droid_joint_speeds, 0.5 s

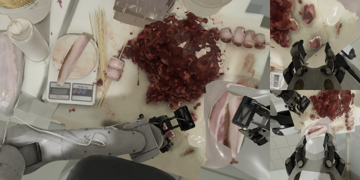R joints 65 -21 -66 -110 -6 -47 37, 370 -262 255, 9 49 -87, 98 -18 0, 61. L joints 56 -80 -21 -100 65 20 -75, 292 -79 36, 24 -29 -93, -77 -64 0, 68. Camera 204 -4 1222, 16 5 -99, 29 -96 0

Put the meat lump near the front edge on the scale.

[0.00, 0.00, 0.00, 0.00, 0.00, 0.00, 0.00, 0.48, -0.06, 0.03, 0.10, 0.04, -0.09, 0.06, 0.10, 0.43]
